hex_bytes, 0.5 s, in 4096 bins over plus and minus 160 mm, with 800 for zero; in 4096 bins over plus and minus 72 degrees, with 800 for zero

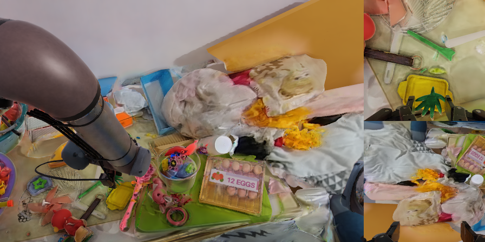R 527 328 707, -10 87 49, -97 2 -24, 88. L -227 871 656, 0 100 -1, 24 1 97, 48. Camera 964, 0 67 74, 100 0 0

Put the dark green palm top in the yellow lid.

8008008008008008000007EF7FB8058018017EEE90
